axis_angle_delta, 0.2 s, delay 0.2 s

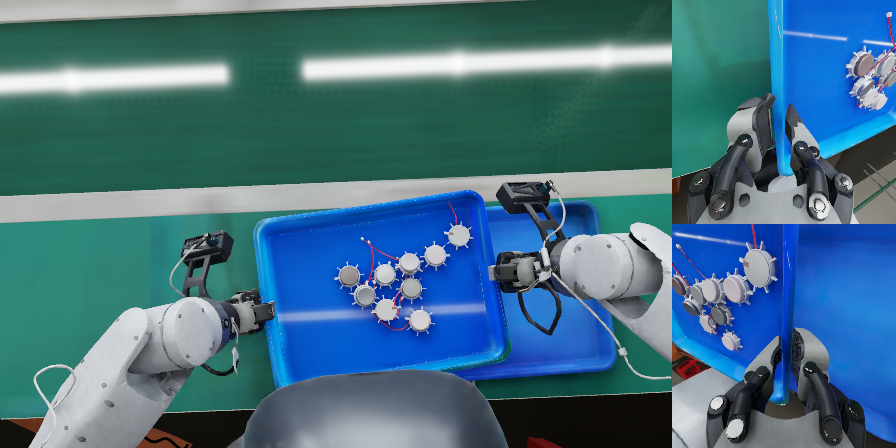R 332 -225 77, 10 47 -88, 11 -88 -46, 10. L 294 109 77, 20 -42 -88, 10 -89 45, 9. Camera 191 12 1294, 18 -1 -98, -5 -100 0

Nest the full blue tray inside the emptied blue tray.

right position: -0.9 -6.6 -0.1; rotation: -0.02 0.21 -0.98 2.0; gripper: 0.0
left position: 0.4 -6.6 0.0; rotation: -0.16 0.00 -0.99 2.0; gripper: 0.0
